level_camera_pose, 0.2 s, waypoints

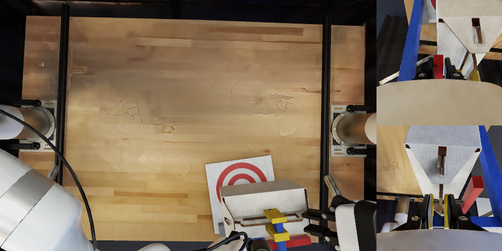R 258 517 -186, -60 80 -7, 13 1 -99, 22. L 137 547 -256, 61 79 7, -13 1 99, 17. Camera 860, 0 100 3, 100 0 0
R564629204440580493513501401022 L534637186561579507487501599017

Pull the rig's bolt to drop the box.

R570619204439579492513500401022 L534637186561579507487501599016
